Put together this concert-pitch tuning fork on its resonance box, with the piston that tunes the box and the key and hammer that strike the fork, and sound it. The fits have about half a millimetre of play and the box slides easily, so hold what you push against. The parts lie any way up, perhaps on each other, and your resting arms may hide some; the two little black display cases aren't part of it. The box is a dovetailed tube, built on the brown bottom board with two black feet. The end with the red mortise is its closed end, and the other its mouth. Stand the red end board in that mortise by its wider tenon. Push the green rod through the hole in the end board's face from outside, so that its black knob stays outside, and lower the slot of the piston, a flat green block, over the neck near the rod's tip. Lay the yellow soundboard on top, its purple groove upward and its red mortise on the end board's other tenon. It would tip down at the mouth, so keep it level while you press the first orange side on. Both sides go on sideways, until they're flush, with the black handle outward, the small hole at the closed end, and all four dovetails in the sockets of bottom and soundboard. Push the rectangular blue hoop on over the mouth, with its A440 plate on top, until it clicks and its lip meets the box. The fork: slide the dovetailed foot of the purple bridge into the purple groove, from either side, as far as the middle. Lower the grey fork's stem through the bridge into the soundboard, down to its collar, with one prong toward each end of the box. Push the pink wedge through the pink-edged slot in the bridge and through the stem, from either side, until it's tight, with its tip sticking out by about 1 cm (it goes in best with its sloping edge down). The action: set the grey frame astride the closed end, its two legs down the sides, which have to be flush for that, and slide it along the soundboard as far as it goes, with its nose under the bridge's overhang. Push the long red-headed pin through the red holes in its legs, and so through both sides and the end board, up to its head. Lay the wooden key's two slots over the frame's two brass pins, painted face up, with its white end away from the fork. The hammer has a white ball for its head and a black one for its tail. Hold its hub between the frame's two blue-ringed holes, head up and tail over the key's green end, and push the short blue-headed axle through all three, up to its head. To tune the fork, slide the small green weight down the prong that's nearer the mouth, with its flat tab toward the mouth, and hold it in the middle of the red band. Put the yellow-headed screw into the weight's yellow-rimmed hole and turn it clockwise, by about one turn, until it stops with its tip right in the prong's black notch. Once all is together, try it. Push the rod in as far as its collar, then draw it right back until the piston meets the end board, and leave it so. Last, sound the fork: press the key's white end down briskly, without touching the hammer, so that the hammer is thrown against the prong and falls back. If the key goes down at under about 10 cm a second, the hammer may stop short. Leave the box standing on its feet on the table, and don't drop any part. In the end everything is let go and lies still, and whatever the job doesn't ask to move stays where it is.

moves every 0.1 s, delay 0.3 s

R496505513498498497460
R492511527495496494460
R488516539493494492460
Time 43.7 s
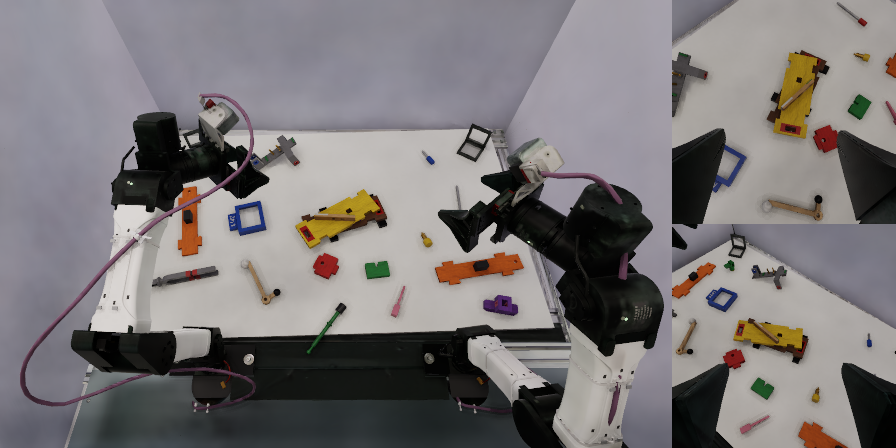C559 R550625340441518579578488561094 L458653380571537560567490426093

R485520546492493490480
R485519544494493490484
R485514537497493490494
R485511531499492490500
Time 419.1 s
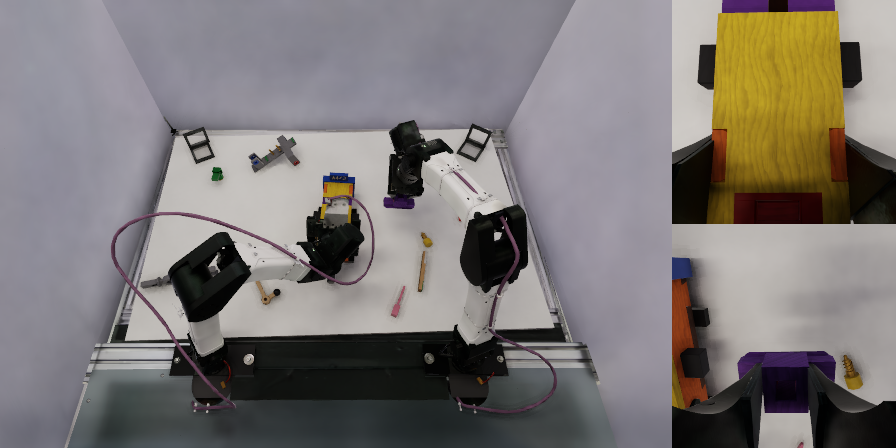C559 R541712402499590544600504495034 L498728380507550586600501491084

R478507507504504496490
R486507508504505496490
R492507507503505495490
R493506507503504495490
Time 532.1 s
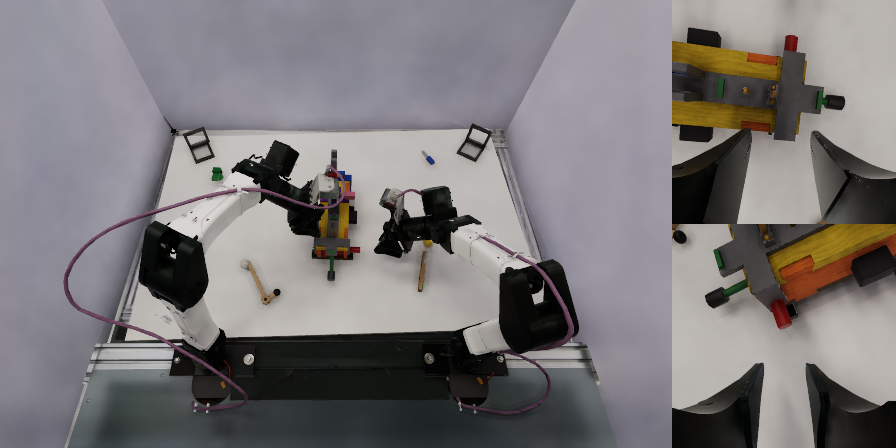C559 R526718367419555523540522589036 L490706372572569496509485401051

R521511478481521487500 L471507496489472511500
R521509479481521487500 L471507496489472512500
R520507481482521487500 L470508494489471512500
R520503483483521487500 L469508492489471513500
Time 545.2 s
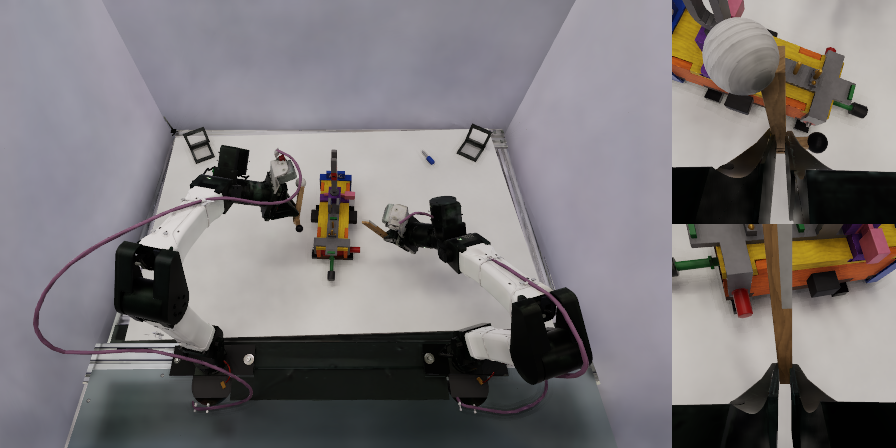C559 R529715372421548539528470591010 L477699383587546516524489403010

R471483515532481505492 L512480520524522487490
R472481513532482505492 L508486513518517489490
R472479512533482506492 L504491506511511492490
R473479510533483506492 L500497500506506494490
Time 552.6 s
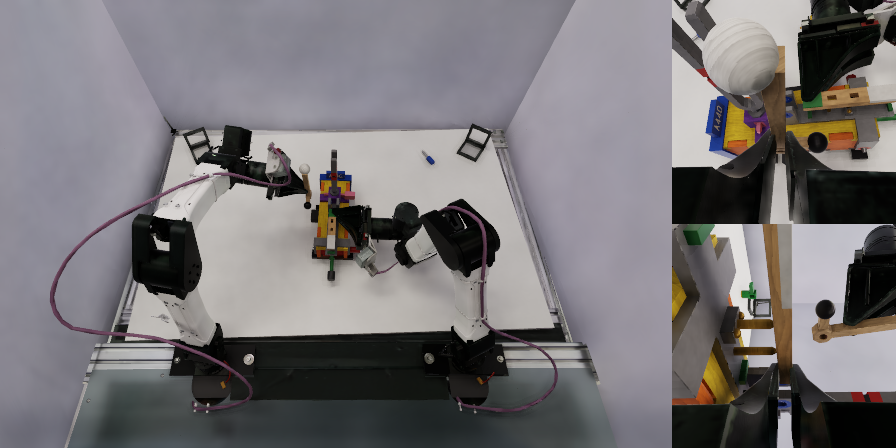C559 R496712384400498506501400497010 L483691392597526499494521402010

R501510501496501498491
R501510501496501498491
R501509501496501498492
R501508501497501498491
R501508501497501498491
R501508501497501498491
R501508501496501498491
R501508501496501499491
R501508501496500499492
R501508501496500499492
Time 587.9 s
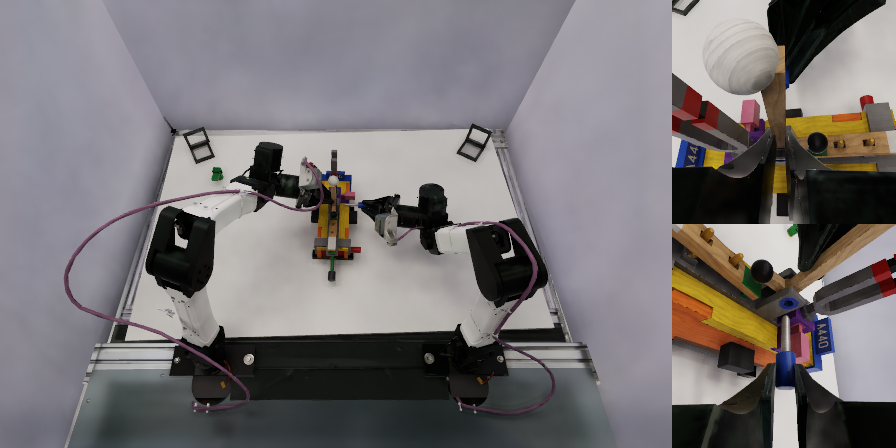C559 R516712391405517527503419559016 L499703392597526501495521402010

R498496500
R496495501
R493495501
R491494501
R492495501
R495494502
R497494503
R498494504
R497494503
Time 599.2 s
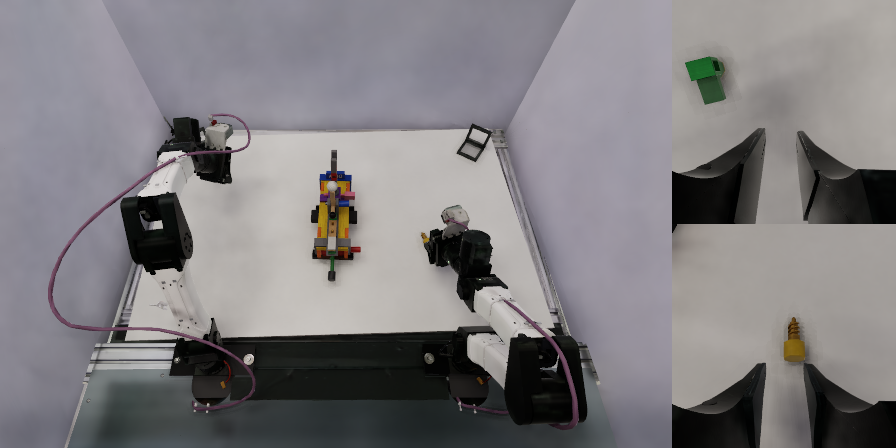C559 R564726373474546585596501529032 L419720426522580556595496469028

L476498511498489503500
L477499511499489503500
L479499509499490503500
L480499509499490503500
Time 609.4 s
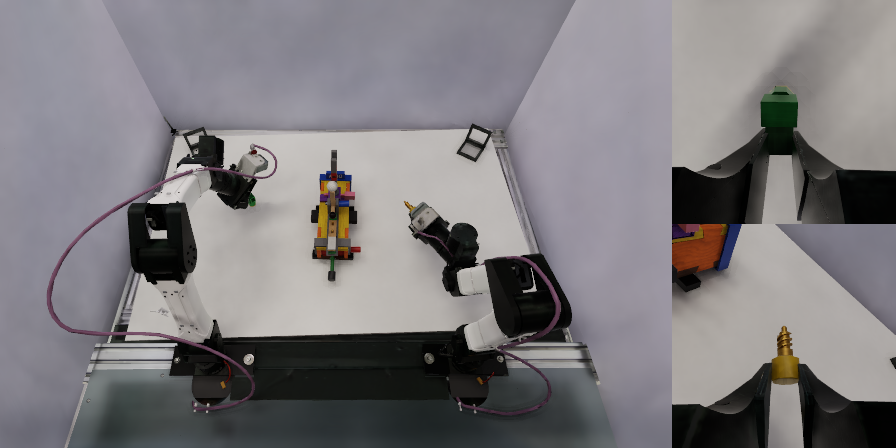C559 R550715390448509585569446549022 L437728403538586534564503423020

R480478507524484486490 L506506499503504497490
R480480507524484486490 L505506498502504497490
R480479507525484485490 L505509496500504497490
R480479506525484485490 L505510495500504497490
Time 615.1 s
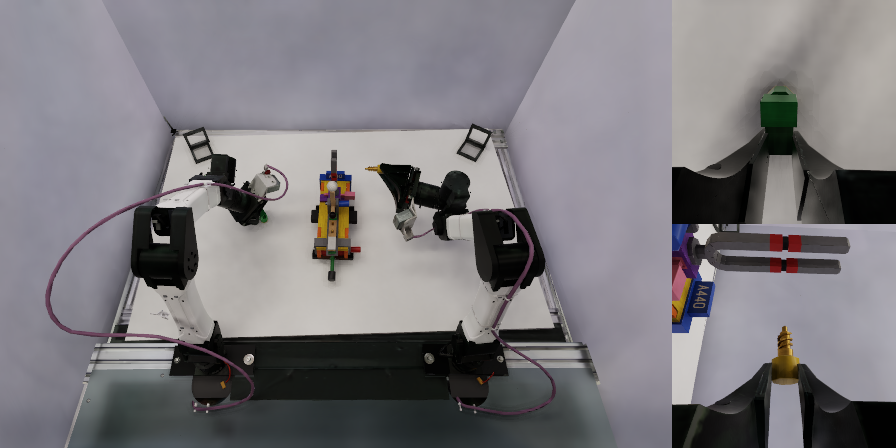C559 R527691404404496529501400491022 L442735398544584531556502417020

hold
hold
hold
L499500499496501505500
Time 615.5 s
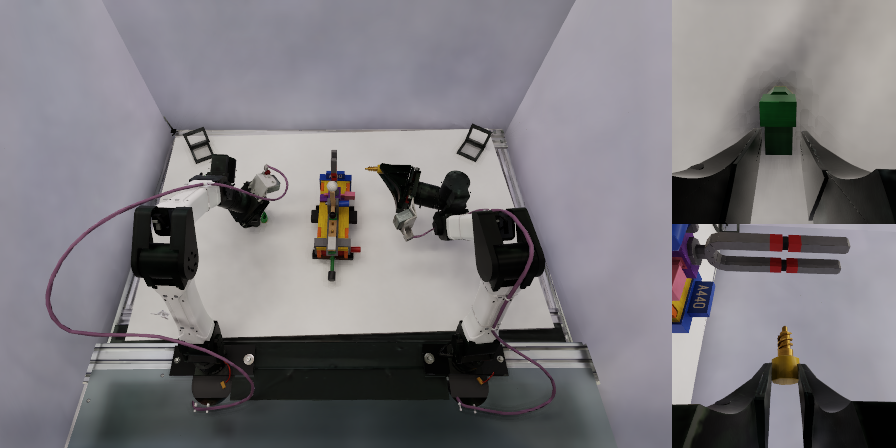C559 R527691404404496529501400491022 L442735398544585531556501417034

L498500498492501510500
L498500498489501515500
L498497500488501518500
L499496497487502519500
L496497494485501520500
L493498492484500520500
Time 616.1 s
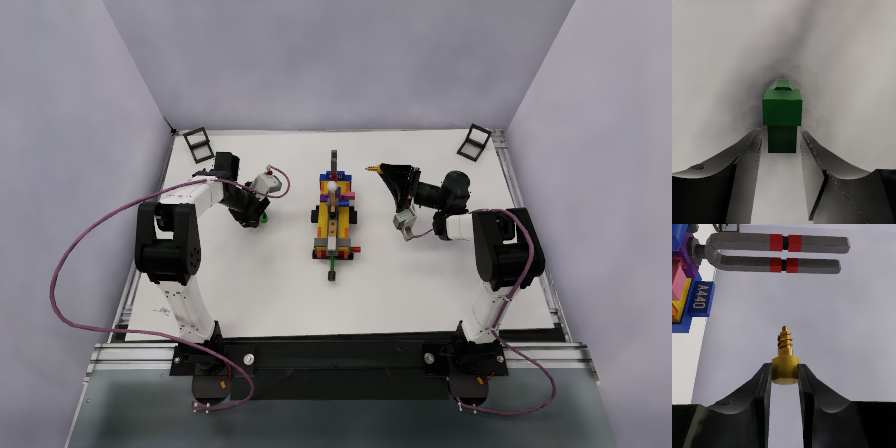C559 R527691404404496529501400491022 L441737398536590526556501417034

L492498491484499521500
L492497489484499521500
L493495489484499521500
L494494490488500516500
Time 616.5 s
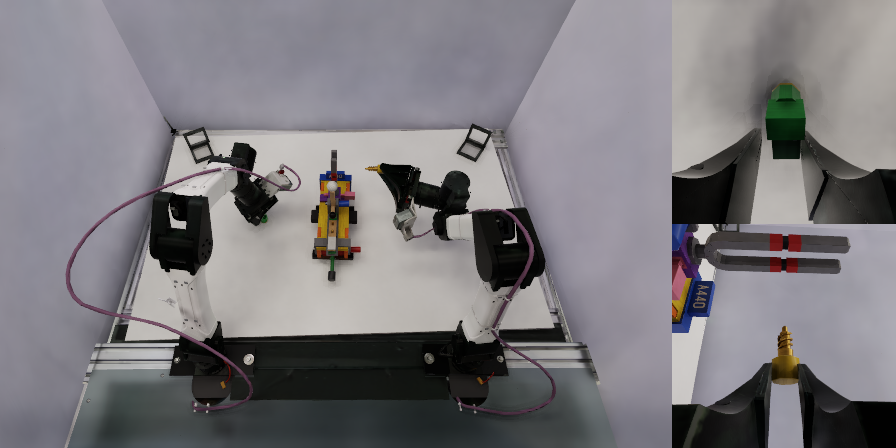C559 R527691404404496529501400491022 L441737399518597513554501416034

L495493490492500511500
L495493490495500506500
L497492493497500504500
L498492497498500503500
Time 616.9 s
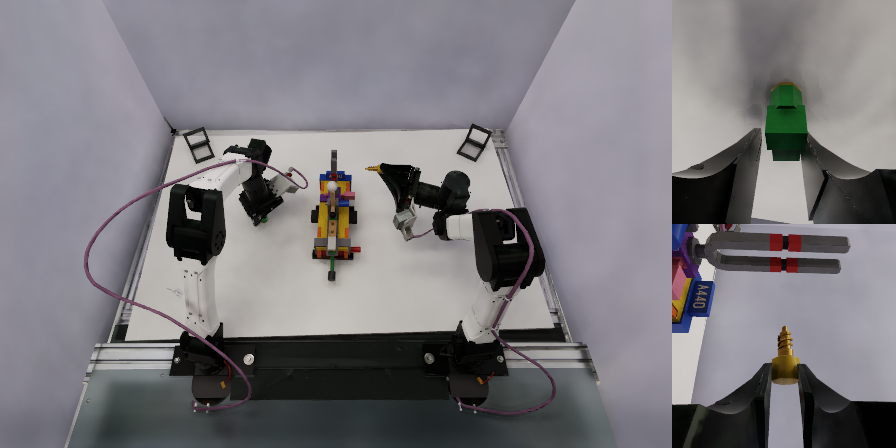C559 R527691404404496529501400491022 L441738399504600504554501416034

L499492498
L500493499
L501496500
hold
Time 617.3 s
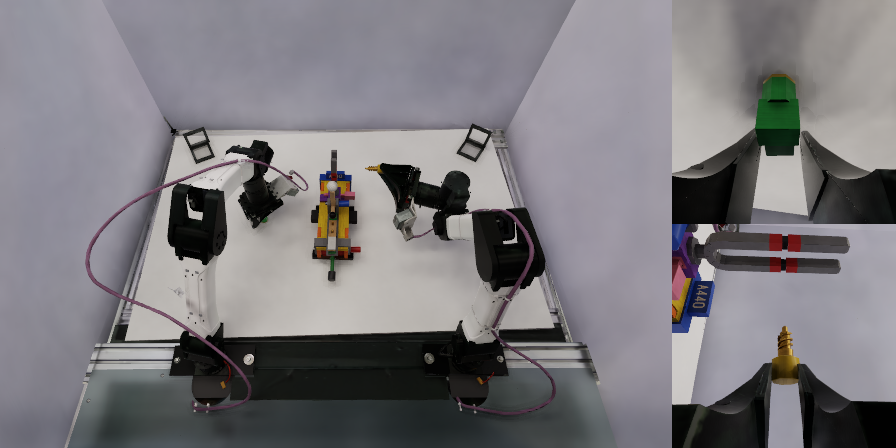C559 R527691404404496529501400491022 L440738397501600501554500416034

hold
hold
L501500501
L501501501
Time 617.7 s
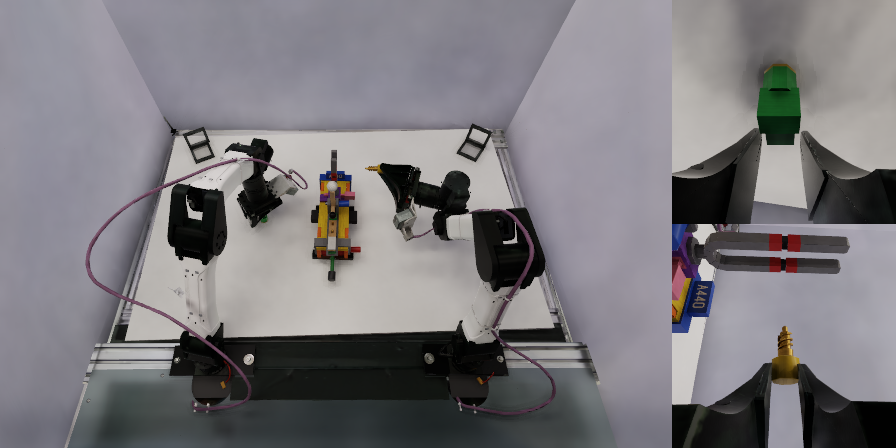C559 R527691404404496529501400491022 L439736397499600500555501416034

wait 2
L500500501500500499465
L500500501500500499465
L500500501500500499477
L500500500500500499481
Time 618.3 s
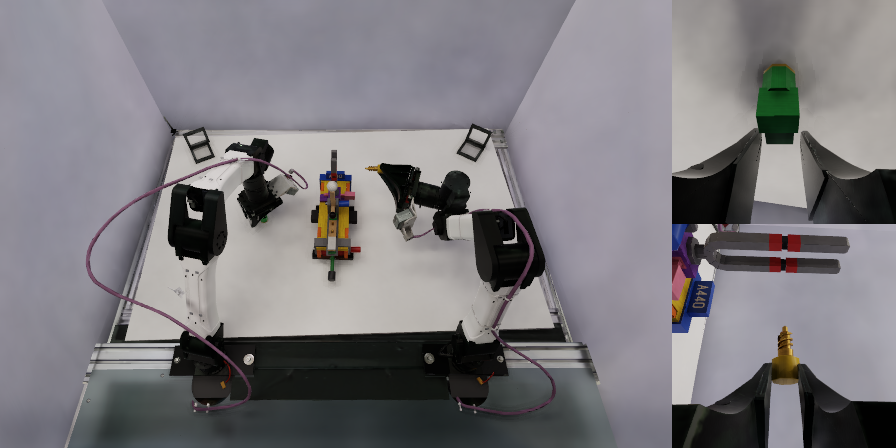C559 R527691404404496529501400491022 L439736397499600500554501416023

L501500500500500499481
L501500500500500499481
L501494500
L501488500
L501478500
L501471498
L500476496
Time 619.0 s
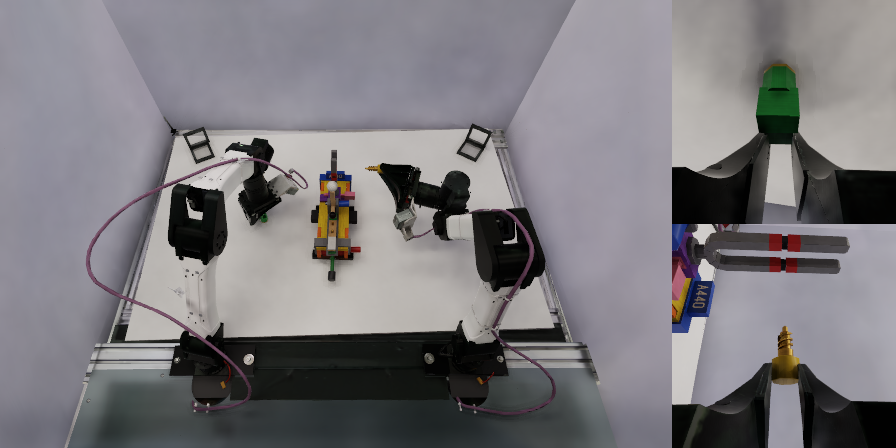C559 R527691404404496529501400491022 L439735397499600501554501416019

L500484494
L500491493
L500493494
L500493497
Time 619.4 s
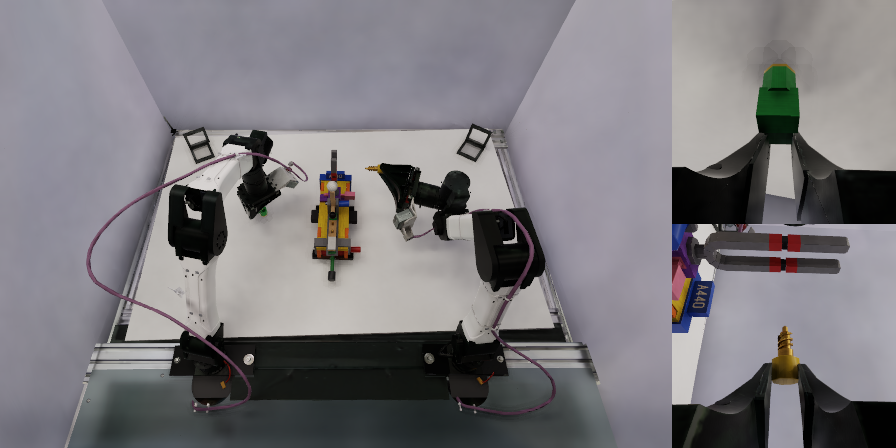C559 R527691404404496529501400491022 L440730398500600501554501416019

L500493498
L500493498
L500494499
L500494500
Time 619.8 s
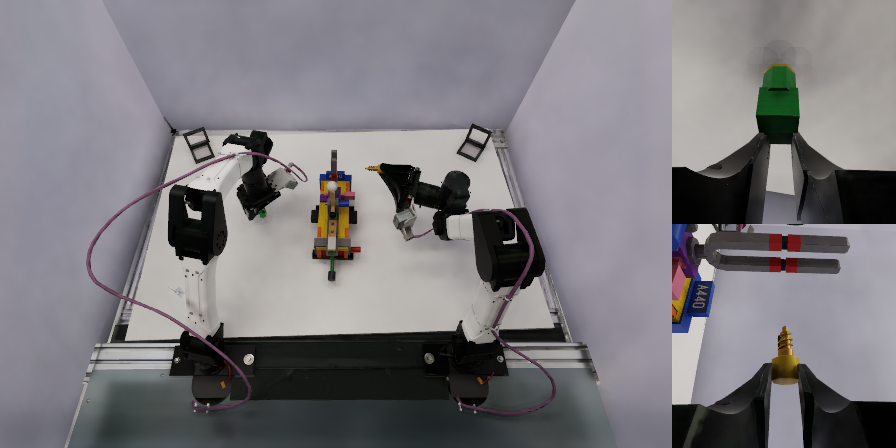C559 R527691404404496529501400491022 L439730397499600499554500416019

L500494501
L500494501
L500496501
L500498501
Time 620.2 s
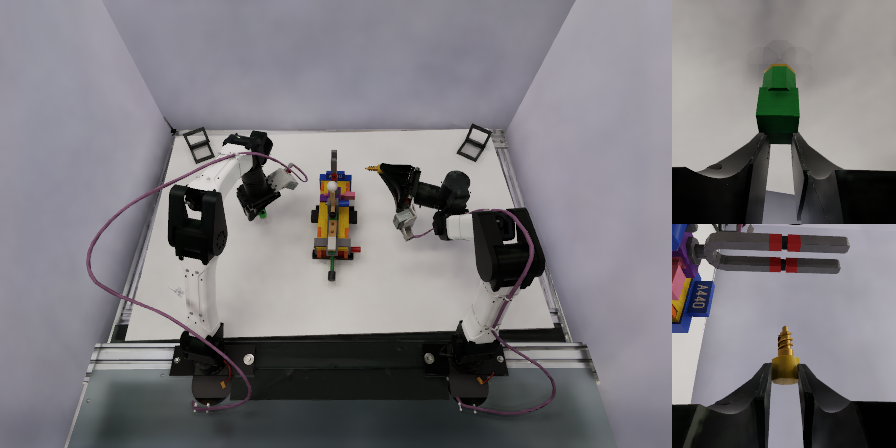C559 R527691404404496529501400491022 L440729397500600499554499416019

hold
hold
hold
L506485503506505498490
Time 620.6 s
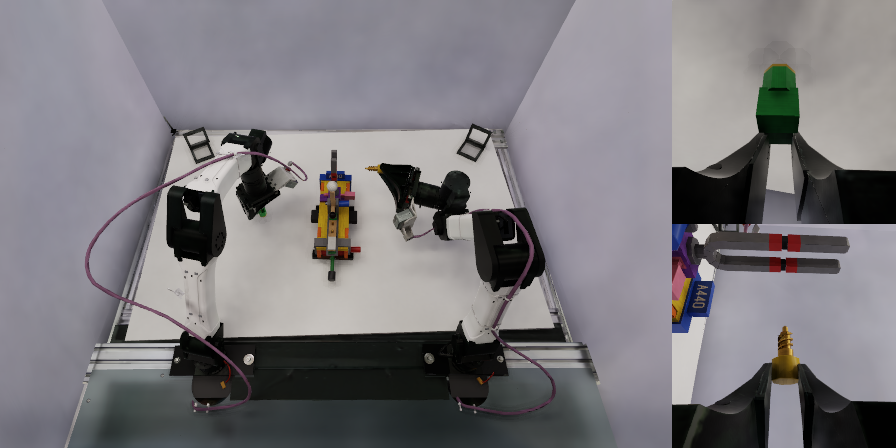C559 R527691404404496529501400491022 L440728397500600500554500416019

L512470506511510495490
L518456509516515492490
L521450509518519490490
L523453510518521490490
L524460511517521490490
L524463513517521490490
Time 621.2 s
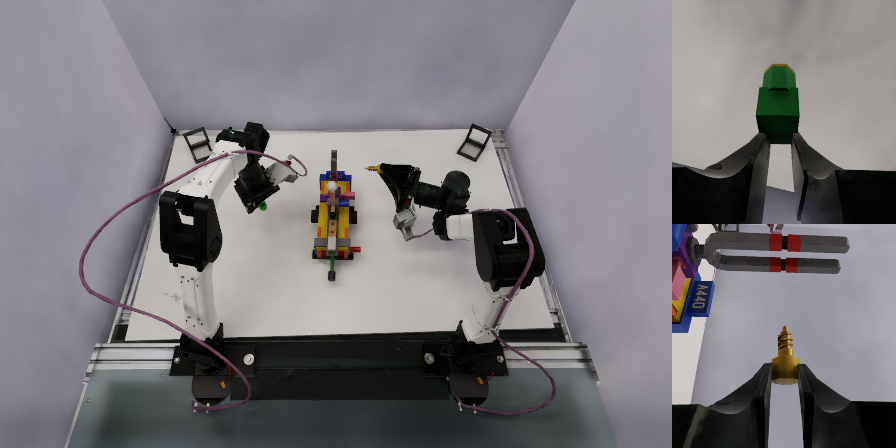C559 R527691404404496529501400491022 L442718398505599510549506413019

L525463515518521490490
L526460517520521489490
L528457518521522489490
L529457519522522489490
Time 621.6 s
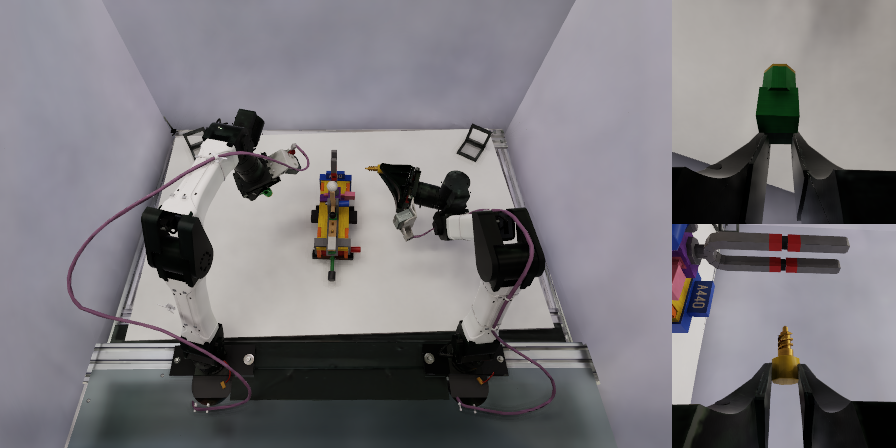C559 R527691404404496529501400491022 L447703398519595524532517407019

L529457520522522489490
L530460520522522488490
L530461520523522488490
L530462520523522488490
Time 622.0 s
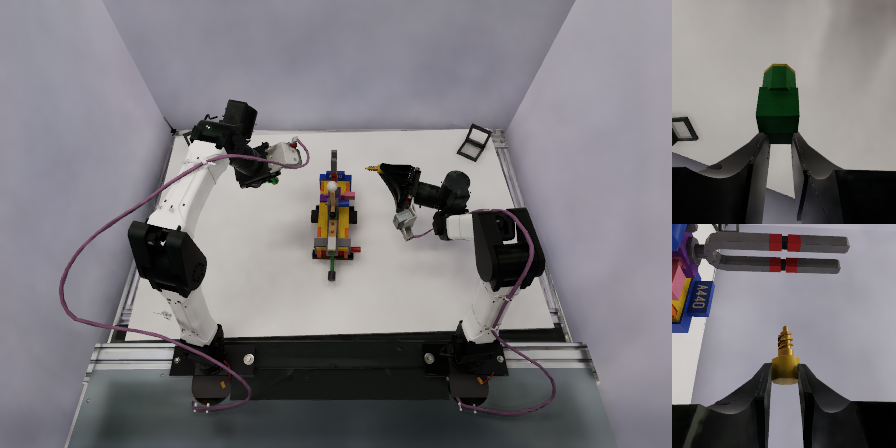C559 R527691404404496529501400491022 L452692400531589534520529406019

L531462519524522488490
L530466519523522488490
L529470519523522488490
L528475519522522488490
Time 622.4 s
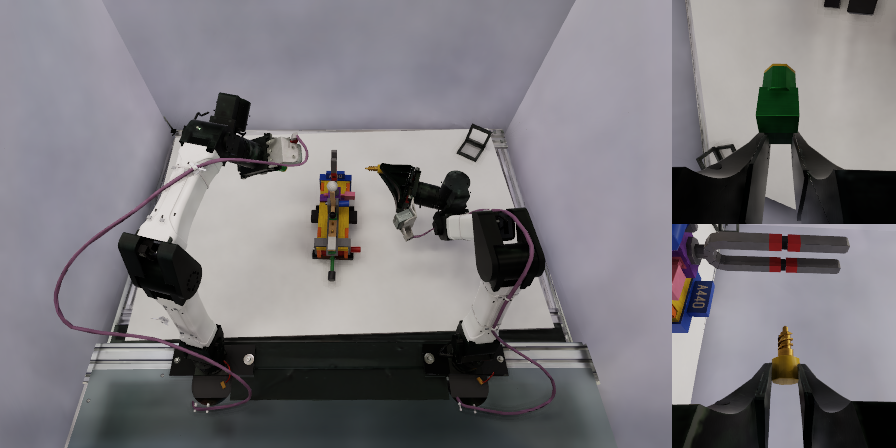C559 R527691404404496529501400491022 L459681402547578541506543410019

L526479518522521488490
L525482518522521488490
L524482518522520488490
L524482518523521487490
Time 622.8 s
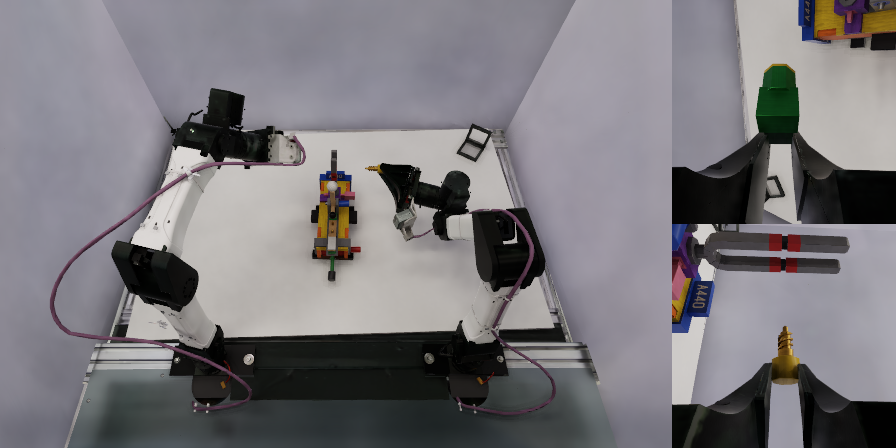C559 R527691404404496529501400491022 L468671405565563543494561421019

L523483518524521487490
L523486517524521487490
L522487516524521487490
L523488515524521487490
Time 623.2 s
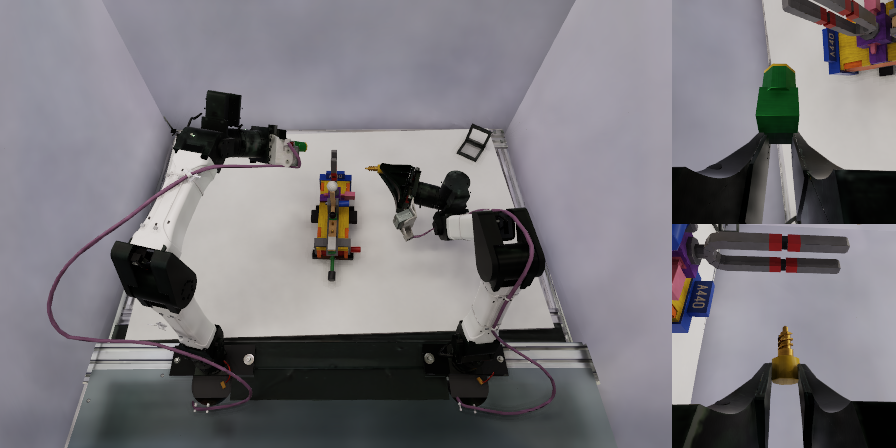C559 R527691404404496529501400491022 L473668407576550541489572432019

L523492515524521487490
L522498515523521488490
L521505516522521488490
L520511518521520488490
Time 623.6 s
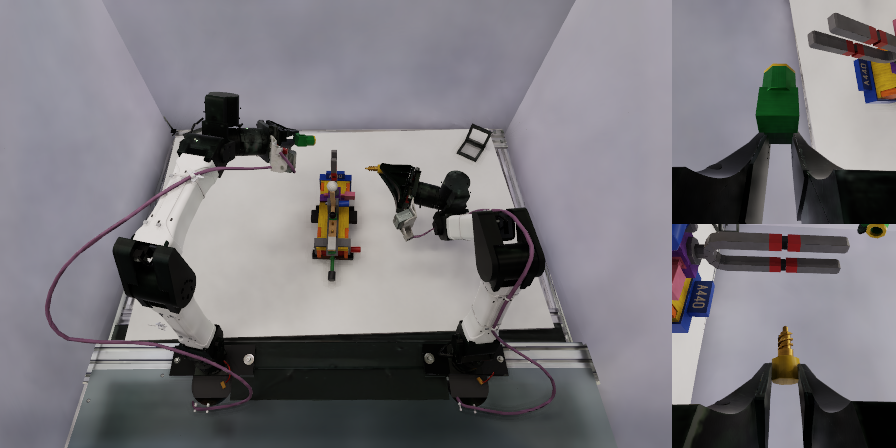C559 R527691404404496529501400491022 L479663409588533534487585449019

L519514517521520488490
L519514516521520489490
L518513513521520489490
L519516510521519490490
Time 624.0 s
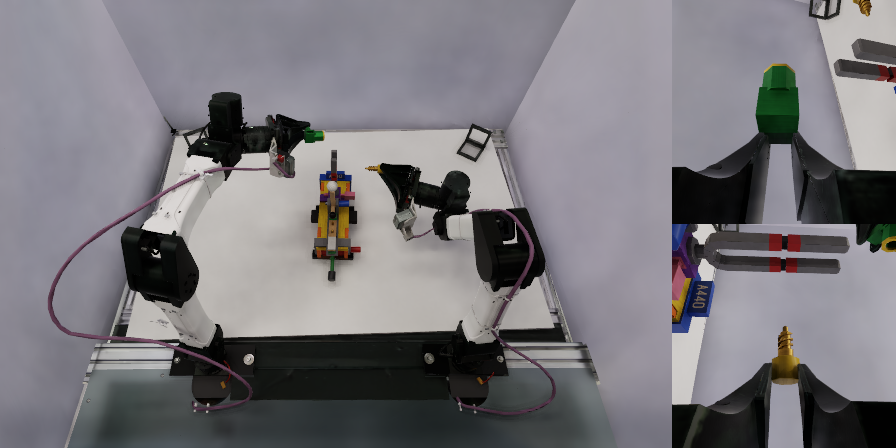C559 R527691404404496529501400491022 L486661411596517521490595469019

L520519508519518490490
L516520505513514493490
L517521502508510496490
L516520500503505498490
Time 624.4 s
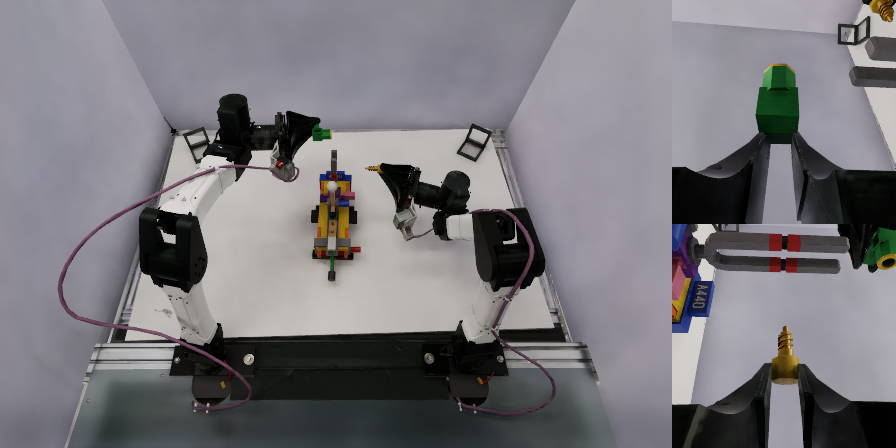C559 R527691404404496529501400491022 L491661414600504506497599490019

L517519499501503499490
L516523503
L513528506496500500490
L511531509495499500490
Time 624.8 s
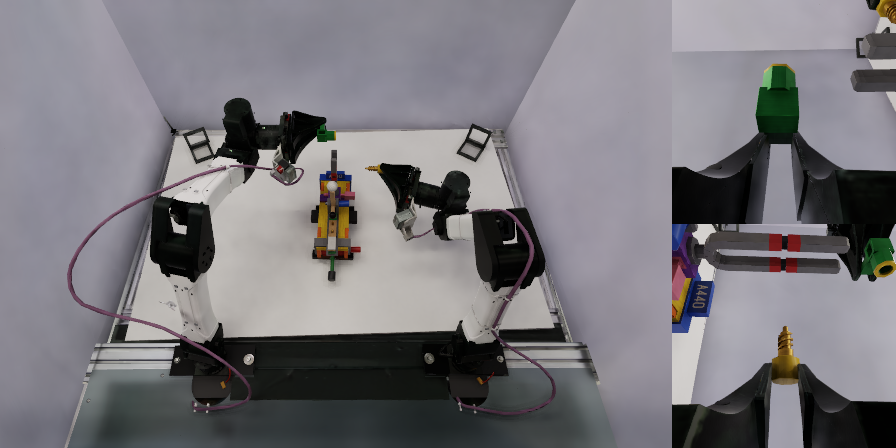C559 R527691404404496529501400491022 L496661414600498496502600503019

L511532509494499501490
L511531509494498501490
L508529509494498501490
L506528510494497501490
